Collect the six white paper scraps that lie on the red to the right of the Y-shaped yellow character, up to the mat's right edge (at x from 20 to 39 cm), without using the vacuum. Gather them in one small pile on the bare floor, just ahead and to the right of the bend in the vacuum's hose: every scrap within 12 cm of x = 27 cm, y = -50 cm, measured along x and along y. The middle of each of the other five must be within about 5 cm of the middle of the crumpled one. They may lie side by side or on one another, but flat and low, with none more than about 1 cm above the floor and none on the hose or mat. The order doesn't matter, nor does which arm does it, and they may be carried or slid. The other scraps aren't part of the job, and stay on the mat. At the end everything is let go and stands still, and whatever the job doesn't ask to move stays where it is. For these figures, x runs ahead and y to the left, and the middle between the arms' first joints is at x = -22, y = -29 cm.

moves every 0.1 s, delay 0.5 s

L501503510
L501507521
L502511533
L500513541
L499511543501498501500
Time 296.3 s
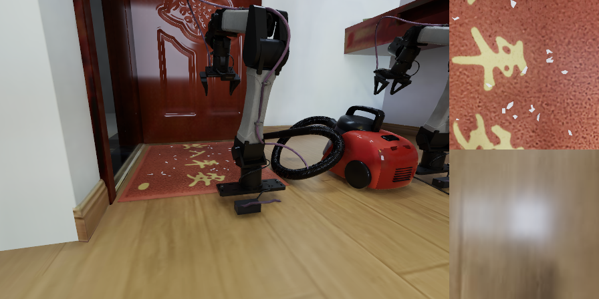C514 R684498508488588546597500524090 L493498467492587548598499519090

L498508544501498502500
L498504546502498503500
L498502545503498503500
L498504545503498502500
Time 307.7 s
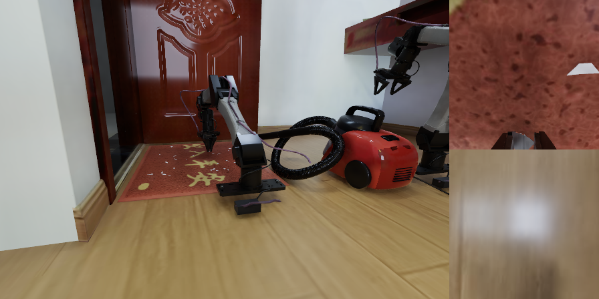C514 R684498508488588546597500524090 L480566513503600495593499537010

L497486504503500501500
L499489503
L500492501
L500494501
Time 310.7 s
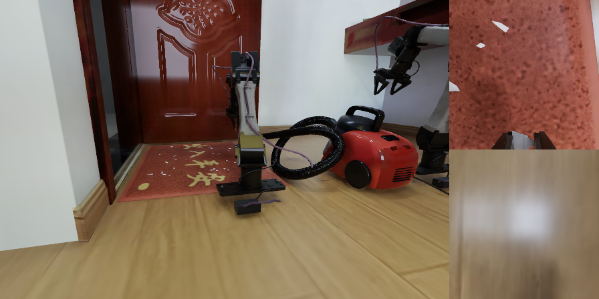C514 R684498508488588546597500524090 L515539523500596529600500501010

L544509525510517497500
L548513525510518497500
L549517527510519496500
L547520526509518496500
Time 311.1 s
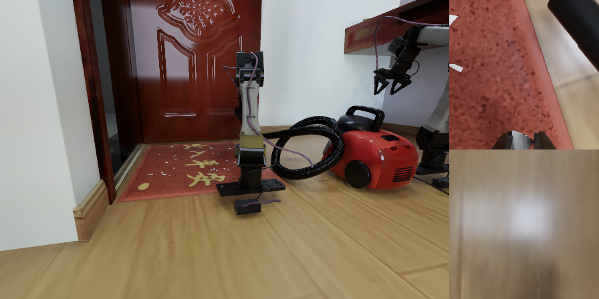C514 R684498508488588546597500524090 L528537530506592539599500484010

L549523526508519496500
L551521527509519495500
L549517526509519495500
L551518525509519495500
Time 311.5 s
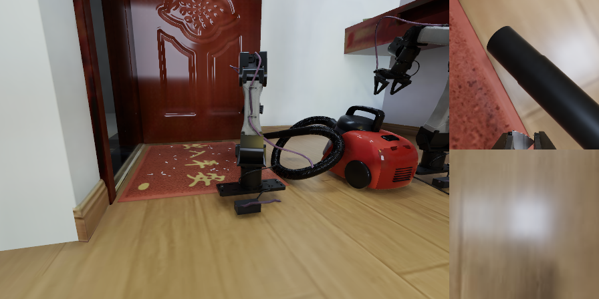C514 R684498508488588546597500524090 L538535534513588545596500471010

L553520524509520494500
L550521521509519494500
L551525519508520494500
L553526518508521494500
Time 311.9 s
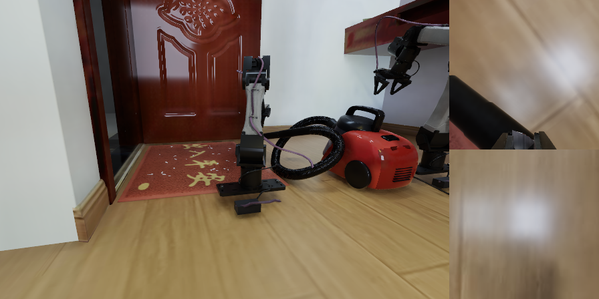C514 R684498508488588546597500524090 L550539538523585547590500457010

L551524518508520493500
L553528514507520493500
L553530510507520493500
L552530509507520493500
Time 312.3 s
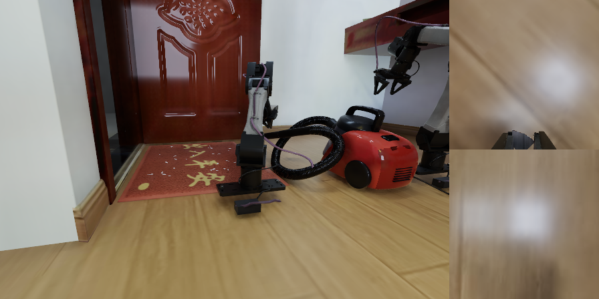C514 R684498508488588546597500524090 L564542543536580548581499441010

L552534506506520492500
L552536504506520492500
L551537502506520492500
L549539499505517493500
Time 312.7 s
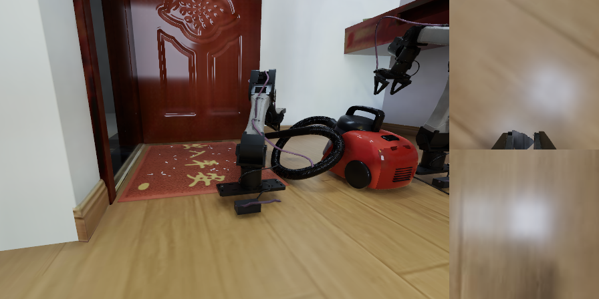C514 R684498508488588546597500524090 L576546547547575546570499429010

L544537496504514495500
L538535495503512496500
L529527497503509496500
L524525498503507497500
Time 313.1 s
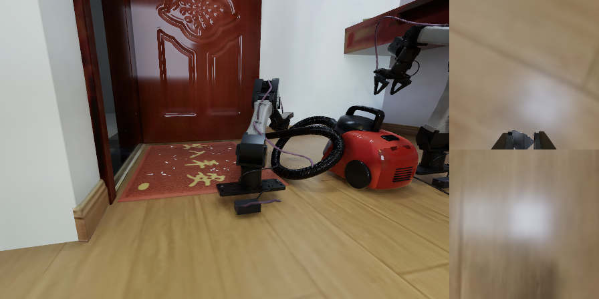C514 R684498508488588546597500524090 L586552548557572541560498420010

L522525497502507497500
L521528496502506498500
L520530496501506498500
L520530494501506498500
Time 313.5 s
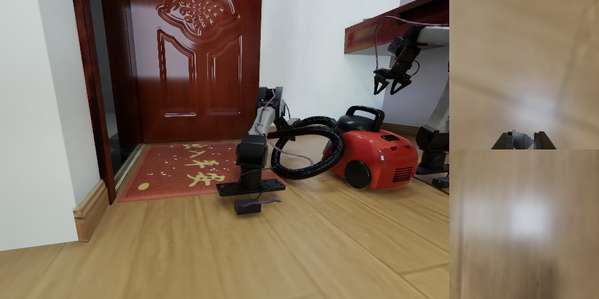C514 R684498508488588546597500524090 L596559547563569535551498414010

L518530494501506499500
L517530494500506499500
L515530494500505499500
L514530494499505499500
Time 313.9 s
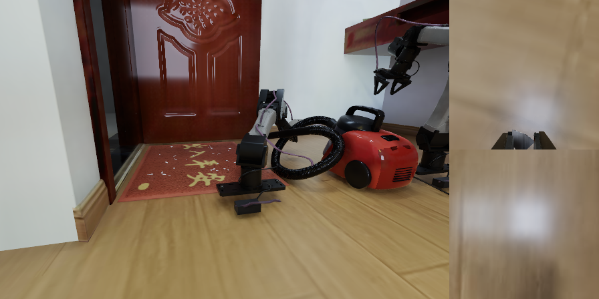C514 R684498508488588546597500524090 L600561546564568535548499412010

L514528495500505499500
L513527495500505499500
L513526496500504499500
L512523496500504499500
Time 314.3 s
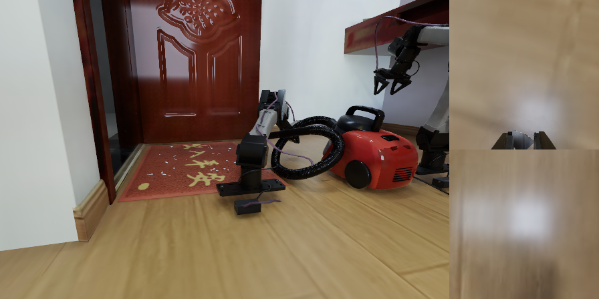C514 R684498508488588546597500524090 L602563546565568534547499412009

L512522497500504498500
L512522497500504498500
L512522497500504499500
L510520496500504499500
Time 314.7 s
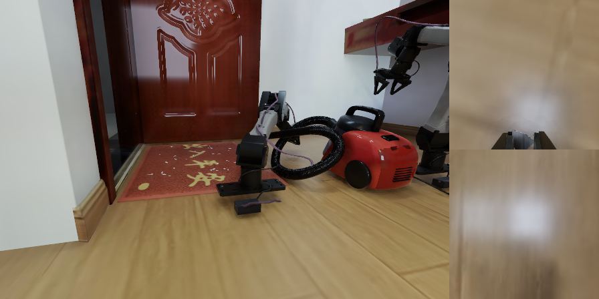C514 R684498508488588546597500524090 L602564545565569533546499411009

L507511497501503499500
L504500500
L501496502
hold
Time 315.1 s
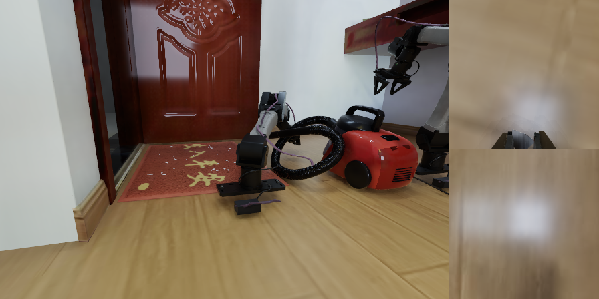C514 R684498508488588546597500524090 L603566545565569532545499411009

L498500499
L498500499
L498498499
L499498500
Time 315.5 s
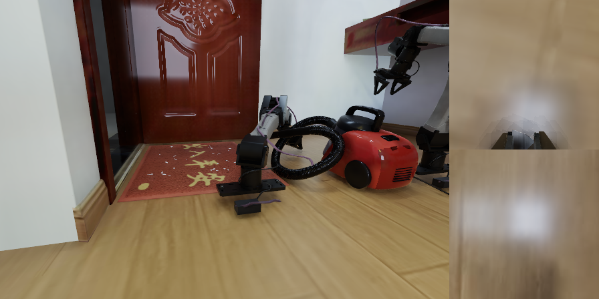C514 R684498508488588546597500524090 L606570544567568531542499409009

L499497500
L500494501
L500495501
L500495501
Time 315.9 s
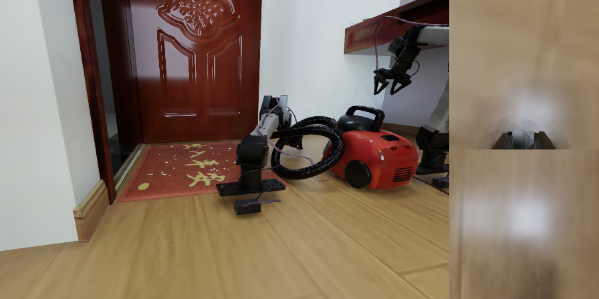C514 R684498508488588546597500524090 L606571544567568530542499409009

L500495501
L500495501
L500495501
L500494501
L500494501
L501495501
L500495501501500500513
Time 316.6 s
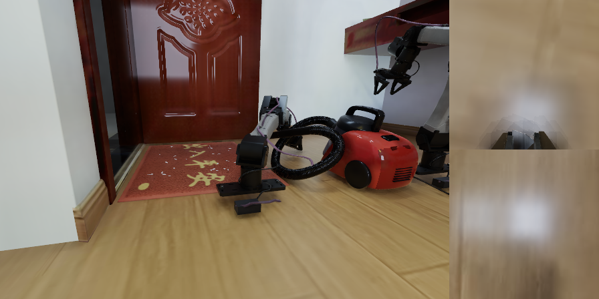C514 R684498508488588546597500524090 L605572543567568530542498409009

L500495501501500500513
L500495502501499500508
L501495501
L500497501
hold
